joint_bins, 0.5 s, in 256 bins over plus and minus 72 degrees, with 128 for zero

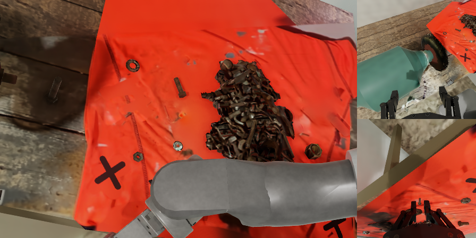R joints 108 0 -122 -105 14 51 64, 339 -18 18, 32 -25 -91, 62 78 0, 14. L joints 72 45 -110 -123 -59 59 -64, 256 433 298, 75 -32 -58, -38 -92 2, 72. Camera 76 237 727, 48 -30 -83, 9 -92 38

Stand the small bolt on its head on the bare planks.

126 127 127 130 128 130 128 52 128 128 128 128 128 128 128 255
